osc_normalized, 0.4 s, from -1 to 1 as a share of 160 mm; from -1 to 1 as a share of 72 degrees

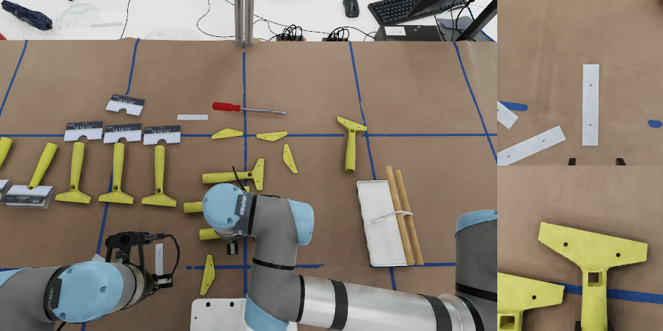R 292 35 18, -1 -1 -100, -100 -9 1, 25. L 167 224 65, 0 0 -100, 10 -99 1, 38. Camera 188 6 779, 36 -2 -93, -2 -100 2

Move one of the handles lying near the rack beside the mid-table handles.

[0.000, 0.000, 0.000, 0.000, 0.000, 0.000, 1.00, 0.000, 0.000, 0.000, 0.000, 0.000, 0.000, 0.13]
